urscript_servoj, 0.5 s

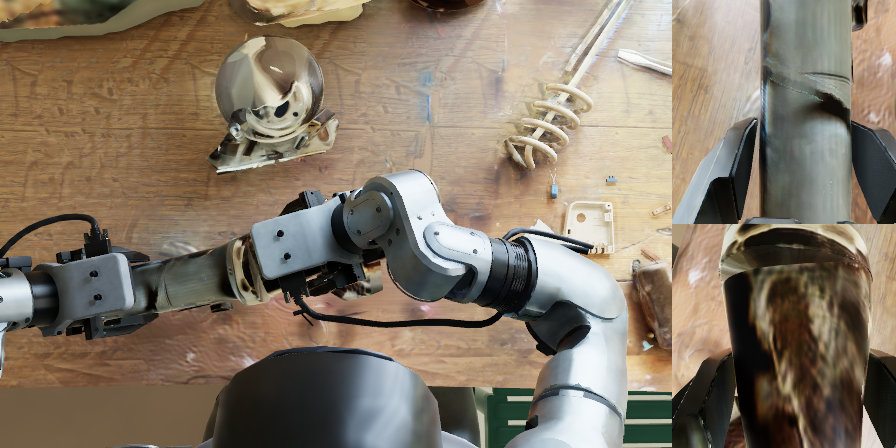R joints -60 -25 51 -23 -1 60 70, 186 48 77, -19 54 -82, 96 29 -3, 59. L joints 24 67 21 -22 -21 8 -70, 151 196 73, 11 -65 -75, -98 -18 2, 51. Camera 135 11 865, 11 -1 -99, 2 -100 1
servoj([-1.0449, -0.4321, 0.8845, -0.4082, -0.0235, 1.0389, 1.2215]) # right
rq_move(71) # right
servoj([0.4183, 1.1720, 0.3641, -0.3873, -0.3697, 0.1311, -1.2298]) # left
rq_move(95) # left

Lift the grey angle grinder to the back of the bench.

servoj([-1.3213, 0.0638, 0.9793, 0.3513, -0.0410, 0.7541, 1.1563]) # right
rq_move(199) # right
servoj([0.3332, 1.1728, 0.3959, 0.3107, -0.4254, -0.3522, -1.4792]) # left
rq_move(221) # left
